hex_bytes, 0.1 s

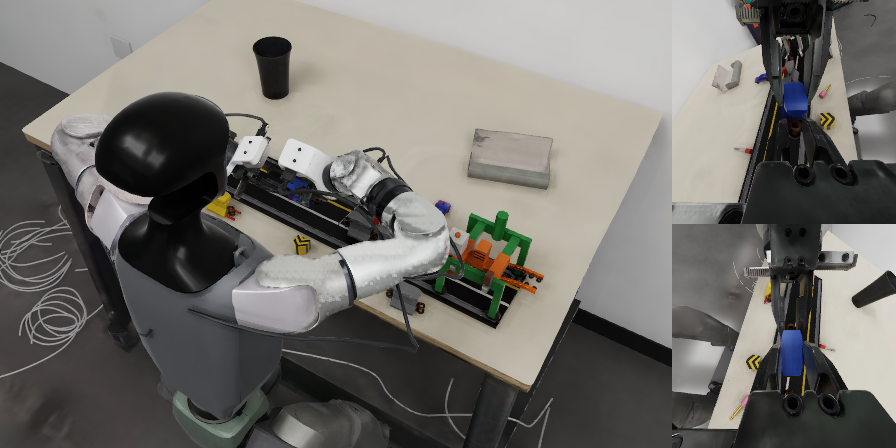R -60 798 825, -56 65 52, 36 -38 85, 22. L -83 812 841, 84 52 -13, -36 37 -86, 15. Camera 923, 0 73 68, 100 0 0

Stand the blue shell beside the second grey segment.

800800800800800800FFF8008008008067FD807AD7
